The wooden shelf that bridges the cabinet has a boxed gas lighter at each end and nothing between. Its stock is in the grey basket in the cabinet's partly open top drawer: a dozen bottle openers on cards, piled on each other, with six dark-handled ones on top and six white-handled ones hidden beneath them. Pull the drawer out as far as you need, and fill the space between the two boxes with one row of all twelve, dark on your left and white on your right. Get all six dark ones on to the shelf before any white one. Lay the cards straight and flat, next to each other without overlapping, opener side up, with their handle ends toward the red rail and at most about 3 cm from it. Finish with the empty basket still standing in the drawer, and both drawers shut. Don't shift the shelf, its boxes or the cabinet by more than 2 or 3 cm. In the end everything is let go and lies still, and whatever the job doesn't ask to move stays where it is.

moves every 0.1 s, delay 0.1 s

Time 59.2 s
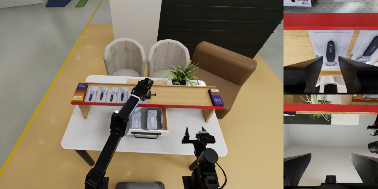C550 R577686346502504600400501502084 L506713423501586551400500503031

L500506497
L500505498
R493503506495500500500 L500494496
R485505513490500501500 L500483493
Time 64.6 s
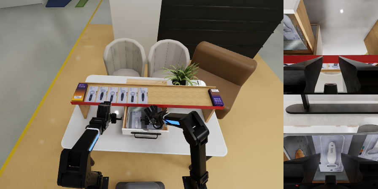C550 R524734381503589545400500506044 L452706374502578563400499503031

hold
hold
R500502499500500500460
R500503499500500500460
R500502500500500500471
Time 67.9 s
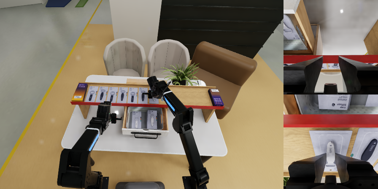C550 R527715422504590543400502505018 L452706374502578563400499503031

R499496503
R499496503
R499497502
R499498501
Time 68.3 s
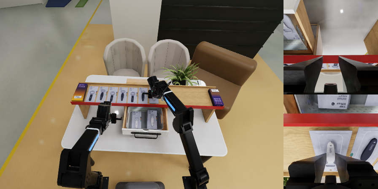C550 R527714422503590543400501504018 L452706374502578563400499503031

hold
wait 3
R499501496
R498502493
R497505494
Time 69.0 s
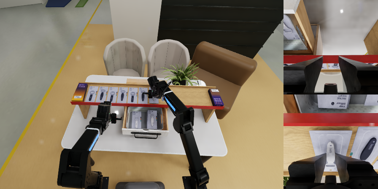C550 R527714422502590544400501504018 L452706374502578563400499503031

R497508497
R498506498501500499515
R499503499501500499515
R499501499500500499512
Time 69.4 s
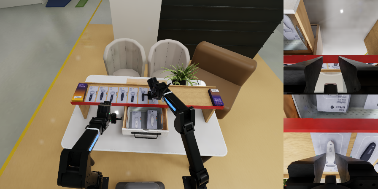C550 R526715421502590544400500503024 L452706374502578563400499503031

R500502499
R500503498
R500505498
R500505498
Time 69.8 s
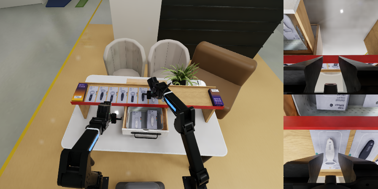C550 R526714421502589545400500503031 L452706374502578563400499503031

R500496495
R501485493
R499476484
R498470476
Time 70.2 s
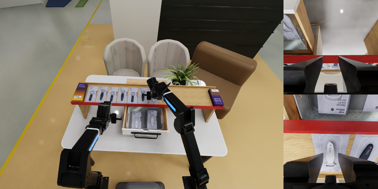C550 R526713418503590543400502503031 L452706374502578563400499503031

R497480461501502501506
R496492450501503501506
R495502449501504502507
R494506452502504502505
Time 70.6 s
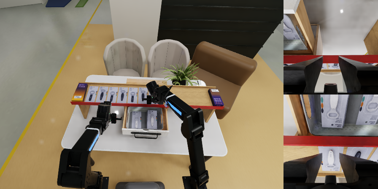C550 R525708401504590542400502504037 L452706374502578563400499503031

R496518463503503502500
R498529473503503501500
R499536487502502501500
R499536496502502501500
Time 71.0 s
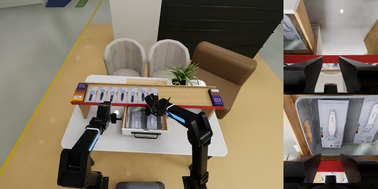C550 R524717386505590543400502506041 L452706374502578563400499503031

R498528501503501502500
R499522500
R499509502
R499502502
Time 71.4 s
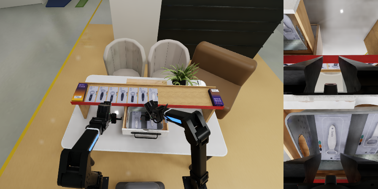C550 R524728385504590544400501507041 L452706374502578563400499503031

hold
hold
hold
R500505497
R500511493
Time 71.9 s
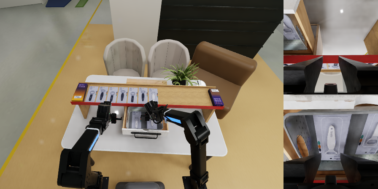C550 R524728385504590544400501507041 L452706374502578563400499503031

R499516491
R498519492
R499517496
R499515499
